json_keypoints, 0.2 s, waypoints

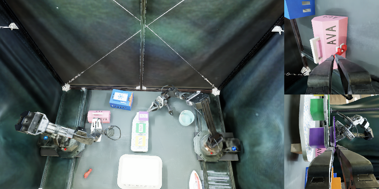R 212 -54 94, -71 70 0, 2 1 100, 2. L 113 278 100, 64 1 -77, -77 -1 -64, 0. Camera -220 6 1255, 43 -1 -90, 2 -100 2
{"right": {"points": [297.2, -138.5, 93.3, 211.8, -54.1, 82.9, 212.2, -53.8, 104.8]}, "left": {"points": [36.2, 276.9, 191.7, 105.8, 278.4, 93.4, 121.1, 278.6, 106.3]}}

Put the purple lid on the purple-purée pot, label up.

{"right": {"points": [293.9, -135.5, 90.9, 209.0, -50.6, 81.6, 209.3, -50.4, 101.5]}, "left": {"points": [35.5, 276.1, 191.7, 105.8, 277.7, 93.9, 121.0, 277.9, 106.9]}}
